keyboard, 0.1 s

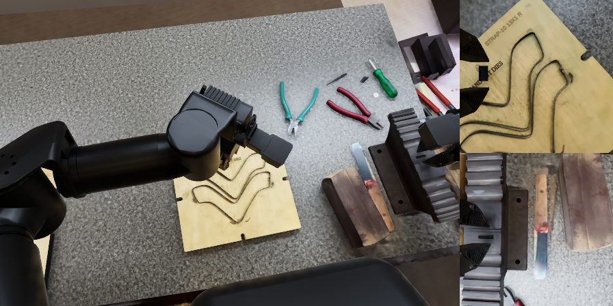R 429 640 209, 0 100 -1, -26 1 96, 20. L -4 734 233, 0 100 -1, -50 -1 -87, 35. Camera 779, 0 95 31, 100 0 0

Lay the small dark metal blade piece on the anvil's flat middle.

R> a11 r7 s4 q2 L> a8 r12 s1 l1
